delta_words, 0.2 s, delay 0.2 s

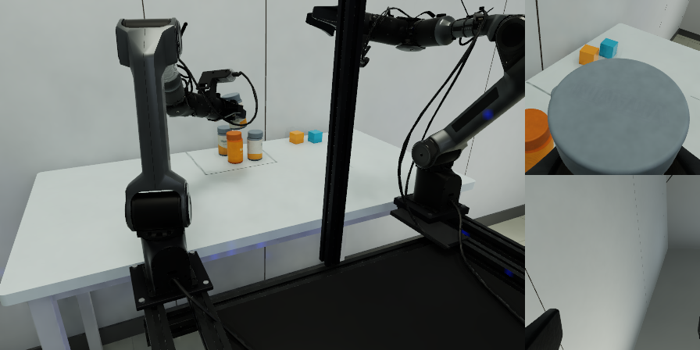R 116 2 883, -98 -19 -2, 4 -13 -99, 84. L -77 252 1014, 60 36 71, 79 -15 -59, 50. Camera 446, 0 40 92, 100 0 0

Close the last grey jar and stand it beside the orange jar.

R open 1 L left 35 down 35 away 31 ccw 4 tipleft 4 close 6
